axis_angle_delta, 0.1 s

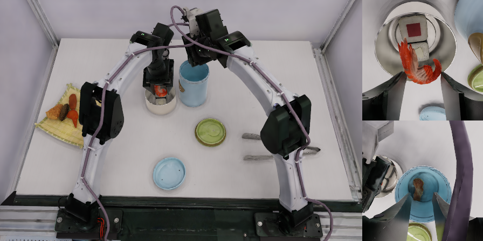R 485 -11 216, 63 39 -67, 52 -85 0, 27. L 440 102 103, 25 -8 -96, -2 -100 8, 46. Camera -175 13 945, 50 2 -87, 2 -100 0

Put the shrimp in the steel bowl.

right gripper: 2.6
left position: -0.1 0.0 -0.4; rotation: 0.72 -0.49 0.49 0.2; gripper: 3.9
